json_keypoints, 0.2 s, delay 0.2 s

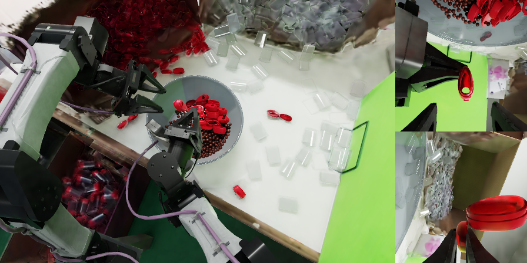R 387 96 190, 100 3 -5, 4 25 97, 7. L 375 175 235, 17 -81 -56, 95 28 -12, 47. Camera 153 1 752, 32 12 -94, 33 -94 -1
{"right": {"points": [267.3, 91.9, 196.3, 386.4, 92.5, 176.5, 387.6, 99.4, 203.1]}, "left": {"points": [355.2, 272.7, 302.0, 407.3, 184.6, 230.9, 343.0, 166.0, 238.8]}}

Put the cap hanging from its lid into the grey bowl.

{"right": {"points": [267.7, 91.3, 195.8, 386.9, 93.0, 178.9, 387.9, 98.1, 198.2]}, "left": {"points": [364.7, 243.5, 278.9, 411.6, 154.1, 207.2, 353.4, 137.3, 216.2]}}
